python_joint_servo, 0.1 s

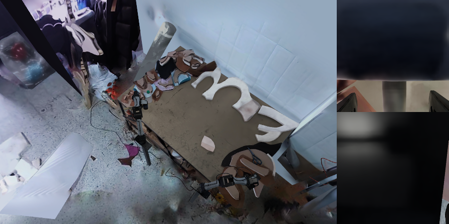R joints -45 126 92 -32 -9 -19, 379 -739 21, 39 -17 -90, -40 -92 0, 98. L joints 49 130 107 -64 10 91, 318 720 35, 17 -8 -98, -66 -75 -5, 63. Camera -509 -392 2525, 35 29 -89, 64 -77 0
right.servo_j([-0.781, 2.196, 1.600, -0.557, -0.155, -0.337])
right.gripper.move(0.098)
left.servo_j([0.855, 2.270, 1.861, -1.114, 0.175, 1.581])
left.gripper.move(0.063)

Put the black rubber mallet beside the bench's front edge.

right.servo_j([-0.779, 2.196, 1.594, -0.559, -0.159, -0.339])
left.servo_j([0.850, 2.272, 1.846, -1.099, 0.157, 1.574])
